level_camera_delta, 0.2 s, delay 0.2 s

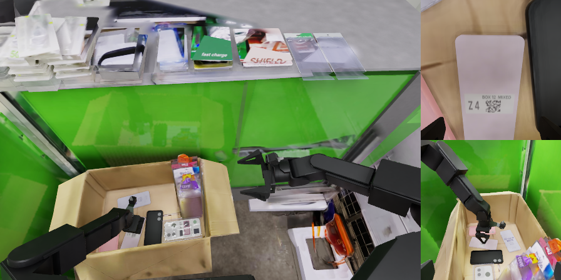R 119 650 310, -98 21 -2, -1 2 100, 99. L -314 1070 258, 2 100 1, 99 -1 -13, 79. Camera 1140, 3 83 56, 100 -3 0

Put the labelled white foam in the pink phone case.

R500500500500500500500 L499514509499502501501
